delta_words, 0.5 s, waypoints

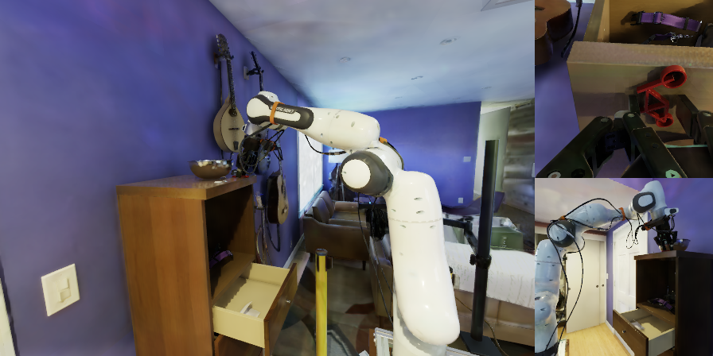R -117 87 917, -39 91 12, -31 0 -95, 38. Camera 702, 0 12 99, 100 4 0

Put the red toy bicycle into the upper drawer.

R right 10 up 25 near 4 close 38
